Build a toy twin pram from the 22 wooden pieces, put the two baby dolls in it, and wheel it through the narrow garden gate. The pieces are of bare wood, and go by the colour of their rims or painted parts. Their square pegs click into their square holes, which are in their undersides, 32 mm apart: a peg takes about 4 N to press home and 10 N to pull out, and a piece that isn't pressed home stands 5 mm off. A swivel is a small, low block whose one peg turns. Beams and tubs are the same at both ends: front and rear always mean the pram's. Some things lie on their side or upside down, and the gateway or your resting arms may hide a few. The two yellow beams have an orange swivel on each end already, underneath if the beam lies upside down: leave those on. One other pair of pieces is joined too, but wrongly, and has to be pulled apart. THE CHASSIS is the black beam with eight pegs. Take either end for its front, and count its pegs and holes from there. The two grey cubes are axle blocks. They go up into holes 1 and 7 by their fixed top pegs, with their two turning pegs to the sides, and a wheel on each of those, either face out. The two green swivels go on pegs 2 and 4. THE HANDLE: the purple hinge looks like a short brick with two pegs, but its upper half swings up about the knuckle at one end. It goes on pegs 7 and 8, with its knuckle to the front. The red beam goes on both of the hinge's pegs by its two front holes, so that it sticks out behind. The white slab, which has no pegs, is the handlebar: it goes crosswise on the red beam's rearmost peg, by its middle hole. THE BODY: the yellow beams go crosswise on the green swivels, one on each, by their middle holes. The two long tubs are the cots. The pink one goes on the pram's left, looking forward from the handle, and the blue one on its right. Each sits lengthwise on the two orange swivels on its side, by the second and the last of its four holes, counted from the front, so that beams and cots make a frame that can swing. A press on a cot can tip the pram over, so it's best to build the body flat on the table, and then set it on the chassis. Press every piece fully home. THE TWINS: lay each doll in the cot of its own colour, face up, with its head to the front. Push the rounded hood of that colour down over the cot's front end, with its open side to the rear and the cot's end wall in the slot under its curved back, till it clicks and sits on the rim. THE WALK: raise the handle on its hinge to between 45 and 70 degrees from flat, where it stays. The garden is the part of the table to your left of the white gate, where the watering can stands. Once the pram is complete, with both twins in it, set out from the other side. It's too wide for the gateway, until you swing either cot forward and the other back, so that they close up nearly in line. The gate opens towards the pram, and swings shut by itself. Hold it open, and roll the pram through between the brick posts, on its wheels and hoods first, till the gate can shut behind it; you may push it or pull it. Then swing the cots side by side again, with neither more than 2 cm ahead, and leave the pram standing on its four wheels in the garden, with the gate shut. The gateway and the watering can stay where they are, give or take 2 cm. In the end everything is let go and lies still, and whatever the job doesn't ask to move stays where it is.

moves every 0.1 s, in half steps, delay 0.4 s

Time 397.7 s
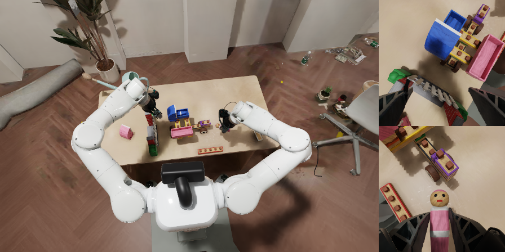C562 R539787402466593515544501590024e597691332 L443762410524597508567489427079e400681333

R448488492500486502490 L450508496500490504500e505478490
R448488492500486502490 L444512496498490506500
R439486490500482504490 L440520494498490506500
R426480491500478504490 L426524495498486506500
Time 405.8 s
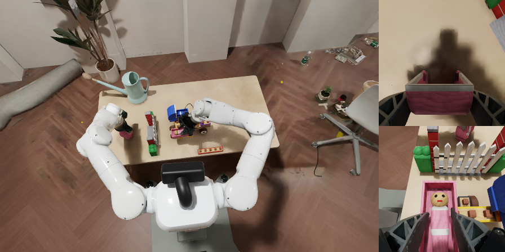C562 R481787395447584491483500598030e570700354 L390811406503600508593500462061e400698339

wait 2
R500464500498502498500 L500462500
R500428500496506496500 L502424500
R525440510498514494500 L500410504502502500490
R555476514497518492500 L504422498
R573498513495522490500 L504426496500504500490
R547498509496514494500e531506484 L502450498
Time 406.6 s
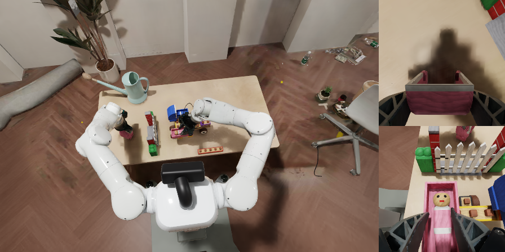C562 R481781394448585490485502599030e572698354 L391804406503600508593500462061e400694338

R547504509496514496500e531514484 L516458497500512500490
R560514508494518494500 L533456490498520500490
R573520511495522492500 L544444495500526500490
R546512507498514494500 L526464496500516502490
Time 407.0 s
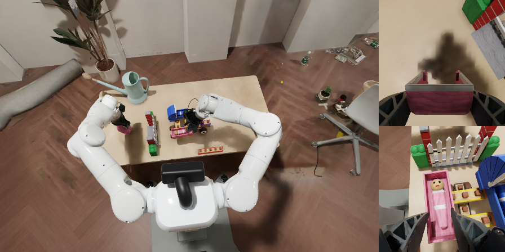C562 R492778397452588494497505600030e577695350 L392790406503600509592500460061e399684334

R546512507498514494521 L534476494500516502490
R560514508496518494521 L551476490500522502490
R575518513495524492512 L569468491500528500490
R547510509496514496500 L542478495500516500490
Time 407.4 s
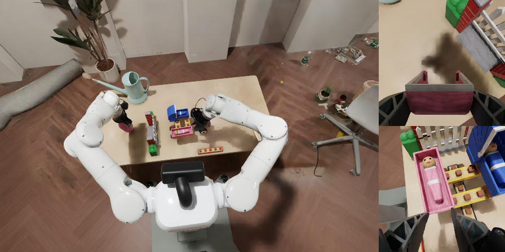C562 R502781398455589497508508599030e582697347 L398782405504600507586500449061e400678332

R545510509498514496500e521514485 L542484495500516500490
R561514512498520494500e526516480 L555482492500522500490
R573520511497524492500 L573476489500528500490
R546512505496514496500 L545484493500516500490
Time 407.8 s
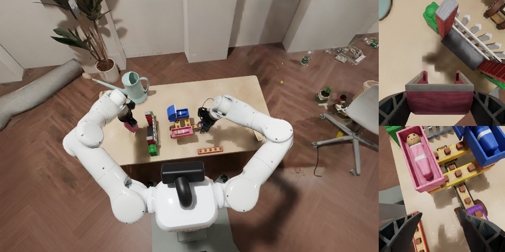C562 R513784399459591499521510597050e587698343 L409777403505600506577500436061e403673331

R548512507496514496500 L547488493500516500490
R561516512498520494500 L557486492500522500490
R577520514499526492500 L575482491500528500490
R550512508498516496500 L544488495500518500490
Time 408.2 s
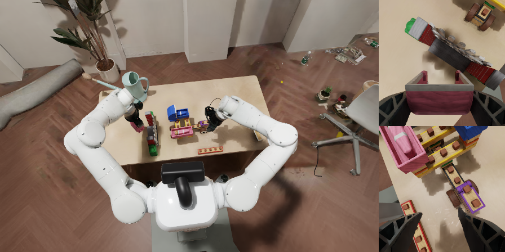C562 R523787401463593503532510594050e591700340 L418774401505600505568500426061e405670330

R550512508498516496500 L545488493500518500490
R561516510498520496500 L557486492500522500490
R577522514496524494500 L575484489500526500490
R552514508498516496500 L545490493500516500490
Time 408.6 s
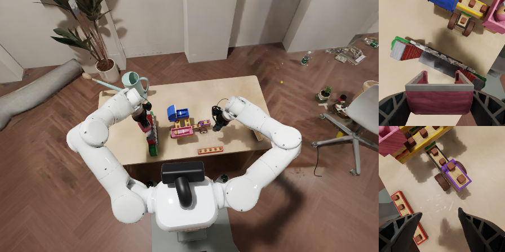C562 R534790403467594506544510589050e594701337 L430772400506600504556500417061e409667331

R550512508498516496500 L545490493500518500490
R562516508498520496500 L557488492500522500490
R577520514498524494500 L575484489500528498490e518498507
R550514508498516496500 L544488495502518500490e504502504
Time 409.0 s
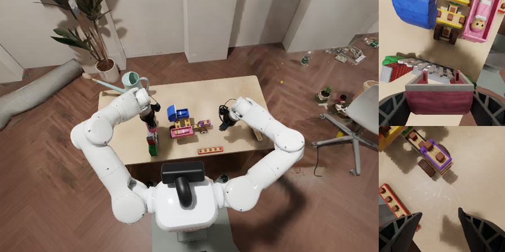C562 R547793405471595509557510582050e597702334 L442769398507600503543500410061e414664332

R548512507500516496500 L547490493500514500490
R562516508500520496500 L559488492500516500490
R577520512500526494500 L573486489500522498490
R550512508500516496500 L545490493500514498490
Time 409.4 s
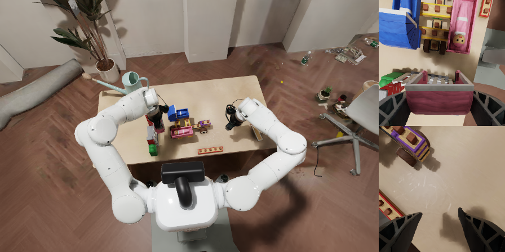C562 R557795407474596511566509575050e599703332 L452767396507600502530500405061e417663333

R548512505500516498500 L538498495
R561514510500520496500 L549504494
R579520512500524494500 L561506492
R550512508500516498500 L536504497e511510513
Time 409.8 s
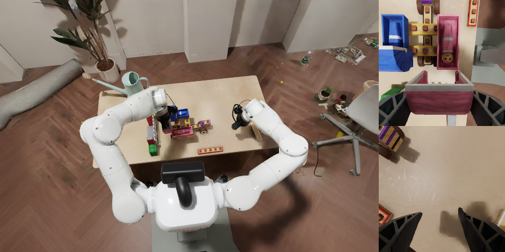C562 R569799408479597515576506565050e600705330 L464765394509600501518500402061e422663335

R550512508500516498500 L512518501e499516512
R561514510502520498500e500500502 L502534504
R577520512502524496500 L500544502
R552512508500516496500 L498528500
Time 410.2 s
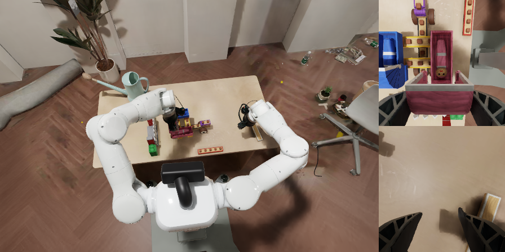C562 R580802410483597518584505554050e601706329 L473766393508600501518499402061e425664337

R543514509502514496500 L498510500
R548520507502516496500
R554522506502518498500
R544518507500516498500
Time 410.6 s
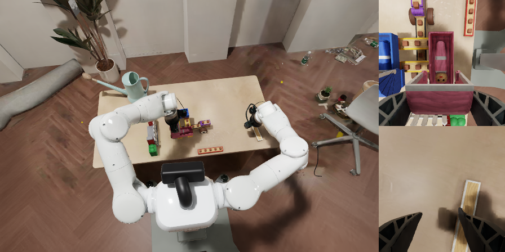C562 R590804412486597520590503544050e601707329 L473772393509600501518500402061e425667339

R530512506500510498500
R514514503500506498500
R506518502502506500500
R504520502
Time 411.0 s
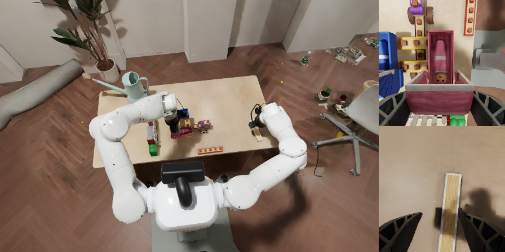C562 R600808413491597523595501532050e601709329 L473772393509600501518500402061e425667339

R504518500500504498500
R504516502
R502514502500504500500
R502514502
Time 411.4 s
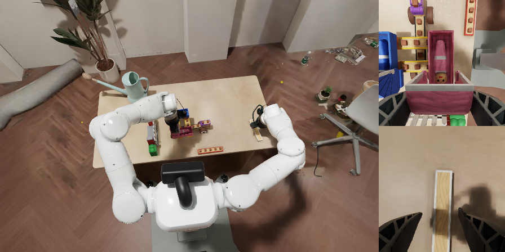C562 R602812414492597525596501529050e600711330 L473772393509600501518500402061e425667339

R504512502500504498500
R502506502
hold
hold
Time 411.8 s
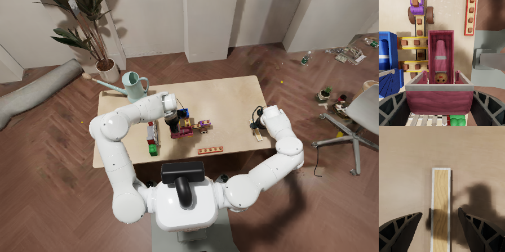C562 R603815414493597525597501526050e599712331 L473772393509600501518500402061e425667339

hold
L498502498
L496504496502500498490
L498508496
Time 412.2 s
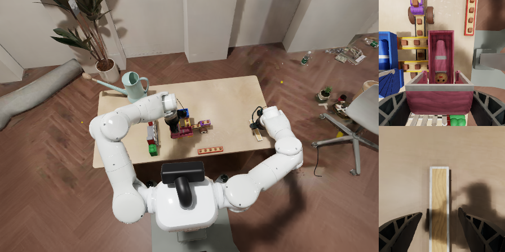C562 R603815414494597525597500525050e599713332 L473772393509600501518500402061e425667339

L498510496
L500510498
L500512498
L500512498
L500510498
L500510498
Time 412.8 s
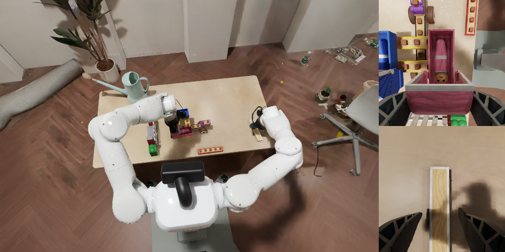C562 R603815414494597525597500525050e599713332 L473774393509600503518501402061e424668339

L500510498
L500512498
L498512498
L498512498
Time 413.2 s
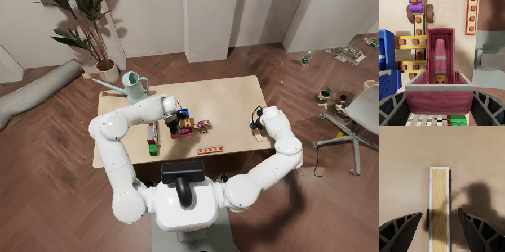C562 R603815414494597525597500525050e599713332 L473776393509600503518501402061e424669340

L500512498
L500512498
L500512498
L500512498
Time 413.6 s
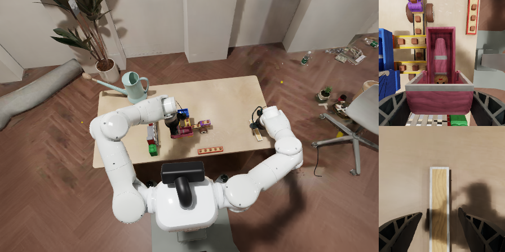C562 R603815414494597525597500525050e599713332 L473778393509600503518501402061e424670341

L500512498
L500510498
L500508498
L500508498
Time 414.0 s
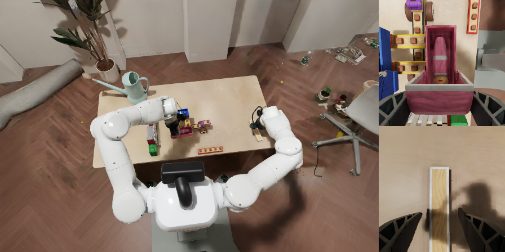C562 R603815414494597525597500525050e599713332 L473780393509600503518501402061e424671341

L500508498
L500506498
hold
hold
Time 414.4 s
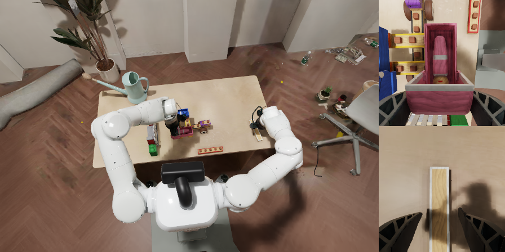C562 R603815414494597525597500525050e599713332 L473781393509600503518501402061e424672342

hold
L500502496
L500504496
L500506496
L498508496
L500508496
L500508498
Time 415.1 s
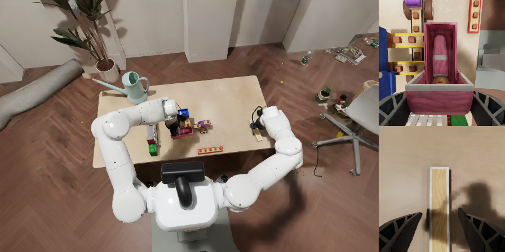C562 R603815414494597525597500525050e599713332 L473782393509600503518501402061e424672342

L500508496
L498506496
L498506494
L498508494
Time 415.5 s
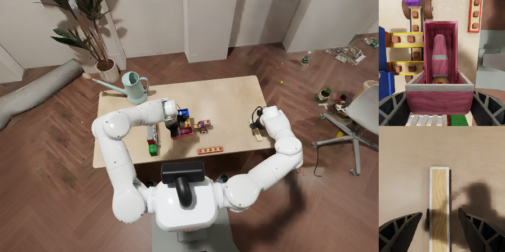C562 R603815414494597525597500525050e599713332 L473784393509600503518501402061e424673343

L498510496
L498512496
L500500500
L500500500
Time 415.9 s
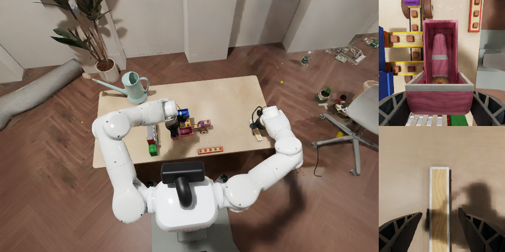C562 R603815414494597525597500525050e599713332 L473784393509600503518501402061e424673343

hold
hold
hold
L498502498500500500516
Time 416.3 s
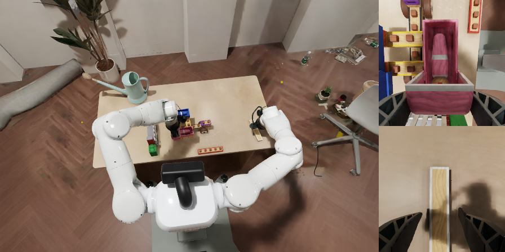C562 R603815414494597525597500525050e599713332 L473784393510599503518501402061e424673343

L498502498500500500516
L498502498500500500514
hold
hold
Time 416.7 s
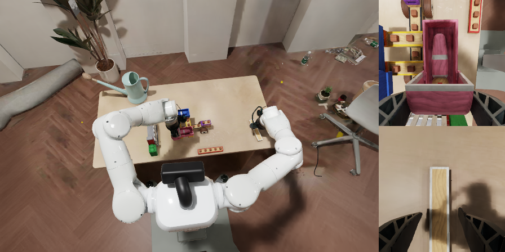C562 R603815414494597525597500525050e599713332 L473784393510599503518501402061e425673343

hold
hold
hold
hold
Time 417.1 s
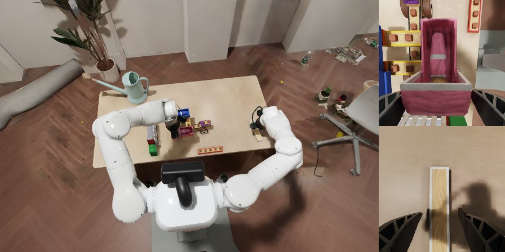C562 R603815414494597525597500525050e599713332 L473785392510599502518501402075e424674343

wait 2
R500510500
R500518500
R498522498
R498518498
R500516500
R500514500
R498516500
R500514500
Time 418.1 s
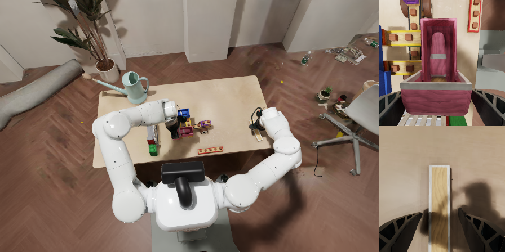C562 R603819414494597525597500525050e598714333 L473785392510599502518501402075e424674343

R500508498500500502460
R500504498500500502460
R500502500500500500462
R500502500500500500469
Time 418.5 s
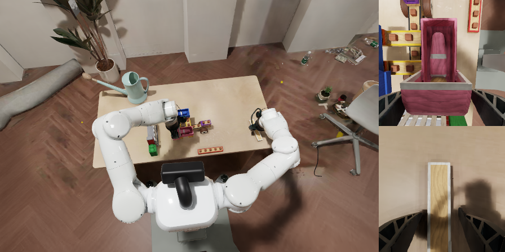C562 R603821414494597525597500525050e597716334 L473785392510599502518501402075e424674343

R500500500500500500470
R500500498500500500470
hold
hold
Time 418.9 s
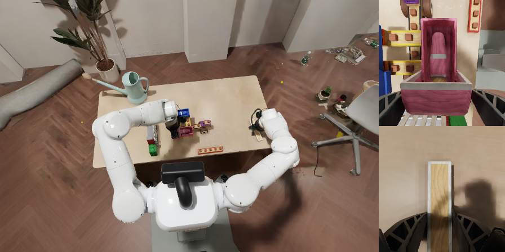C562 R603822414493597525597500525031e597715333 L473785392510599502518501402075e424673343

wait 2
R492468495 L500480500
R486436493500502500490 L500460500
R465440487 L502456502
R445462478504504500490 L502464500
R430480467 L500468498
R455486479 L500480498
R457488479500502502490 L502480500
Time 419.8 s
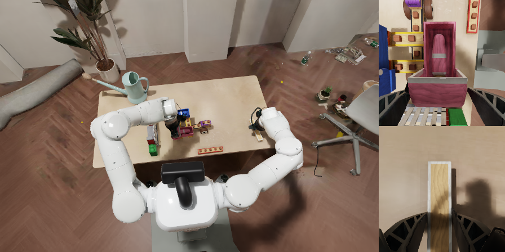C562 R600814412495597525597499523031e600712330 L473779393510599503518501402075e424671341

R450488472 L502476498
R430486465500502502490 L502468500
R455490479 L500478500
R455490479 L500478500
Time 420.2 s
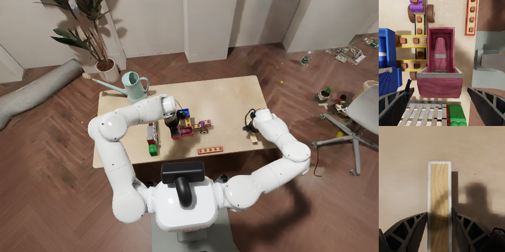C562 R590811406495597525598499521031e604710324 L473774392510600502518501402075e424668339

R448488472502502500490 L500474498
R430488465 L502468502
R455490479 L502478502
R457490479500502500490 L500490502
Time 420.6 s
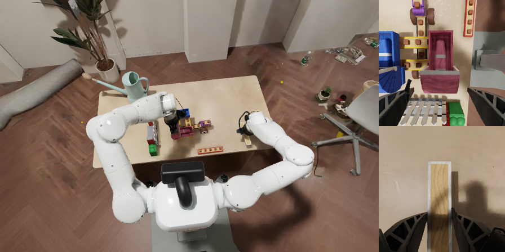C562 R580810401496597525598500519031e606710321 L473769392510600502518501402075e424665337

R450488474
R430488467500502502490
R453490481
R453490481
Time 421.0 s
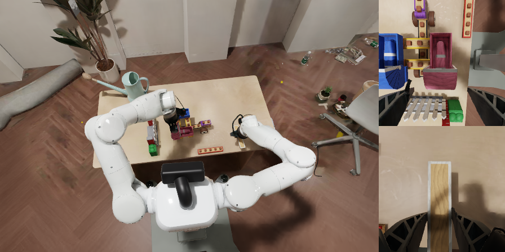C562 R570808395496597525598499517031e606710319 L473765392510599503518501402075e424663336

R446488474502502500490
R428488465
R453492479
R457500481500500500490
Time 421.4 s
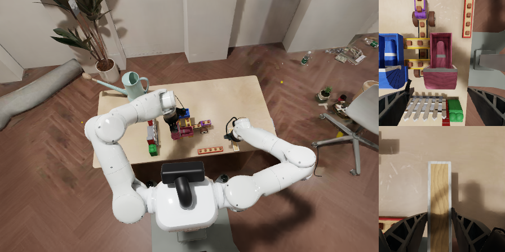C562 R560806390496597525599500515031e606710320 L473765392510599503518501402075e424663336

R455506479
R448510474e489518517
R462510477500500500490e491520513
R475508484 Le508494499
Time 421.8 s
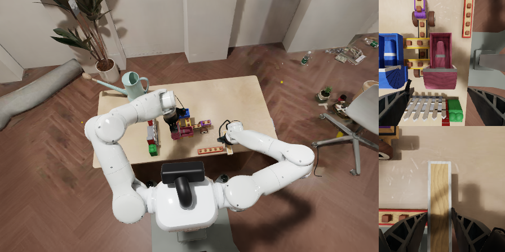C562 R551805385497597526599500513031e605710322 L473765392510599503518501402075e424663336

R489514491 Le510494497
R496518502
R500522502
R500520500
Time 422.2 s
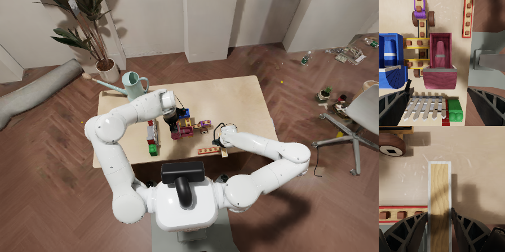C562 R543807380497597526599500513031e603712325 L473765392510599502518501402075e424663336

R500516500
R500516502
R500516502
R500514502
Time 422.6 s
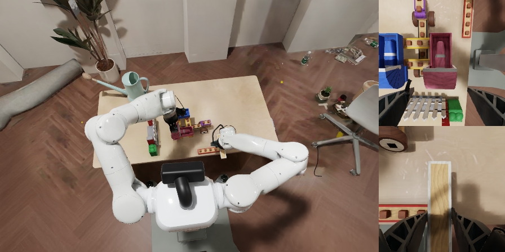C562 R542810380496597526599500513031e603713326 L473765392510599503518501402075e424663335

R500508502
hold
hold
hold
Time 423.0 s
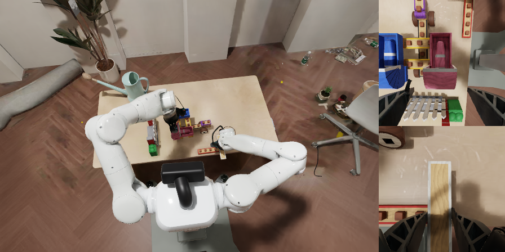C562 R542813380496597526599500513031e602714327 L473765392510599502518501402075e425662335

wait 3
R500502498
R500504494
R498504494
R498504496
hold
R498504498
